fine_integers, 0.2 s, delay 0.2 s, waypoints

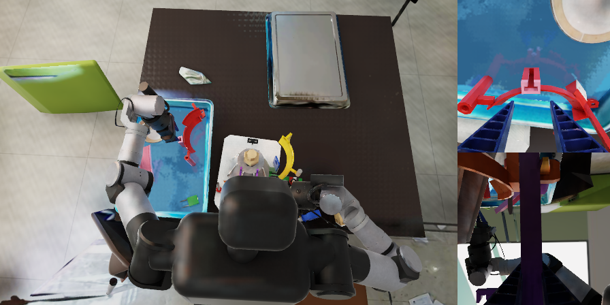R 209 -17 275, 9 90 -43, -99 10 0, 22. L 482 271 125, 3 -20 -98, 98 19 -1, 46. Camera -47 22 1341, 35 2 -94, 4 -100 -1
20937,-1684,27529,-14336,15899,9046,2194,48188,27084,12456,18941,23043,-2042,4639

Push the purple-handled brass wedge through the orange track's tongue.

20941,-1656,27532,-14404,16043,9004,4160,48113,27007,12400,18935,23061,-2037,4728
